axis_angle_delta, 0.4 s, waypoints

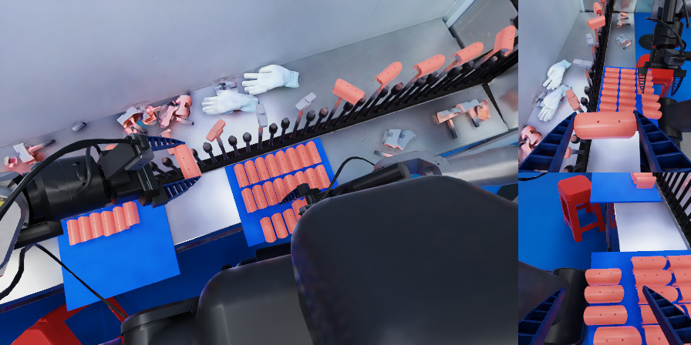R 141 -27 112, -6 76 -64, 100 8 0, 101. L 296 174 349, 18 -80 -57, -97 -22 0, 74. Camera 124 66 843, 23 -6 -97, -23 -97 0

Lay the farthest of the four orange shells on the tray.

right position: -0.1 0.0 -0.1; rotation: 0.06 0.17 0.98 0.4; gripper: 10.2
left position: -0.6 0.9 -6.7; rotation: 0.12 0.44 -0.89 0.5; gripper: 6.7
